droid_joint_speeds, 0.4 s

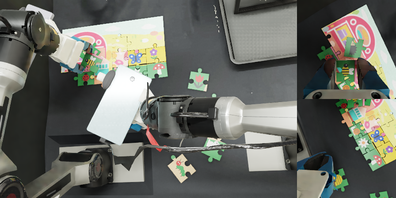R joints 80 93 -58 -14 30 165, 124 136 49, 25 44 -86, 86 -51 -2, 0. L joints -5 79 -59 9 66 68, 285 259 68, 23 9 -97, 84 -52 16, 42. Camera 1 0 703, 23 14 -96, -9 -98 -16

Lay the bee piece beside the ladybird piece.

[-0.04, 0.58, -0.44, 0.28, -0.40, -0.16, 1.00, 0.62, -0.06, 0.16, 0.06, 0.00, -0.33, 0.73]
